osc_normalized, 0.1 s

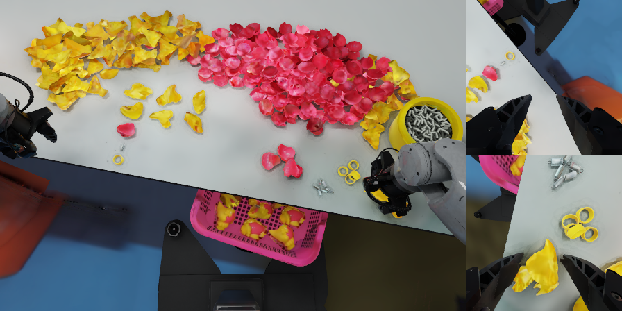R 314 -358 23, 0 1 -100, 99 12 0, 70. L 389 457 132, 0 0 -100, -64 76 1, 43. Camera 129 1 853, 32 1 -95, 1 -100 -1

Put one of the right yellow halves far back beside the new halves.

[0.000, -0.002, -0.015, 0.000, 0.000, 0.000, -0.67, 0.000, 0.000, 0.000, 0.000, 0.000, 0.000, -0.09]
